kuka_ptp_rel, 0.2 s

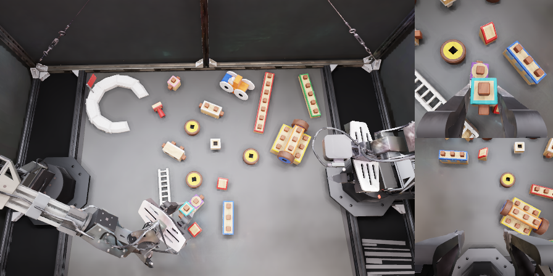R joints 3 -48 39 -3 77 4, 3 -289 234, 1 41 -91, 100 -1 0, 51. L joints -28 8 29 45 47 71, -81 64 91, 34 -47 -82, -67 -73 15, 31. Camera -146 0 925, 31 0 -95, -3 -100 -1

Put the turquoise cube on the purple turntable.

R: GRIP(51.8)
L: PTP_REL {A1 -0.02, A2 0.82, A3 -0.60, A4 3.41, A5 1.91, A6 -0.10}
L: GRIP(0.0)
